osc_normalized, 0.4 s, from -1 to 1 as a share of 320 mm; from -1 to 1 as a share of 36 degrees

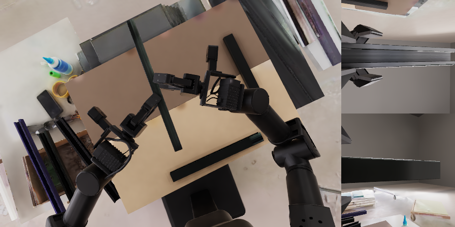R 530 -14 293, 50 86 0, 0 0 -100, 75. L 478 9 293, 50 -87 0, 0 0 100, 37. Camera 396 -24 919, 5 1 -100, -35 -94 -3

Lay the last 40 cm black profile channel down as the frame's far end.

[0.000, -0.002, 0.001, -0.002, 0.001, 0.011, 0.33, 0.000, 0.000, 0.000, 0.000, 0.000, 0.000, 1.00]
